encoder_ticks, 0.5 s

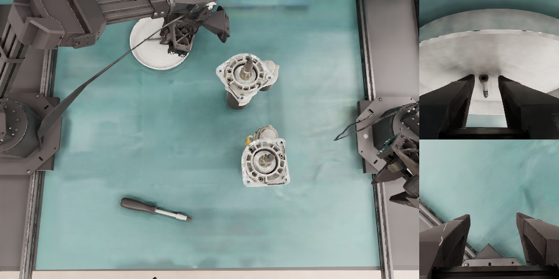R joints 46 -49 51 0 64 1, -139 -327 200, -29 30 -91, 71 70 1, 39. L joints 30 45 -21 15 94 25, 265 123 16, -3 53 -85, -100 -4 1, 20. Camera -164 13 799, 19 -2 -98, 1 -100 2
2573,1492,2624,2045,2771,2060,39,2394,2558,1812,2213,3120,2333,20

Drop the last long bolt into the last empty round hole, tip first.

2573,1492,2624,2045,2771,2060,40,2398,2558,1812,2213,3119,2330,0
